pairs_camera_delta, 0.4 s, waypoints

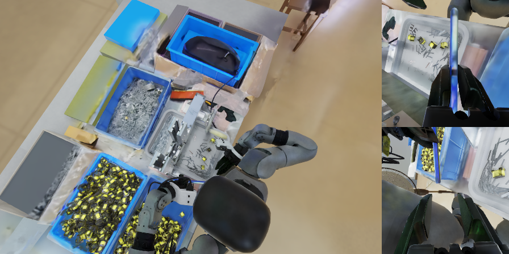R 108 170 702, -68 71 19, 1 -24 97, 34. L -14 212 693, 54 -6 84, -11 98 14, 10. Camera 853, 0 -27 -96

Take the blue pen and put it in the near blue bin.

R: position x=+67 y=-79 z=+41 rotation rx=+16.1 ry=+19.2 rz=+10.9 grip=+1 | L: position x=-78 y=+75 z=-7 rotation rx=-3.7 ry=+1.4 rz=+6.9 grip=-10
